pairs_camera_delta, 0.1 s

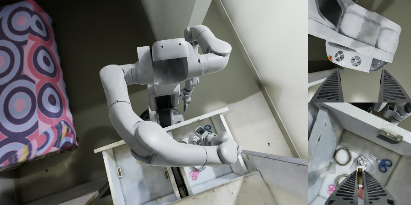R 273 239 873, 0 24 97, 74 -65 16, 13. L 249 36 1351, -9 59 80, -43 -75 50, 119. Base. Camera 1055, 0 -23 -97

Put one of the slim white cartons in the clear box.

R: position x=+2 y=+0 z=+4 rotation rx=+0.2 ry=+0.0 rz=-0.3 grip=-13 | L: position x=+0 y=+0 z=+0 rotation rx=+0.0 ry=+0.0 rz=+0.1 | base forward=+0 left=+0 turn_left=+0.0
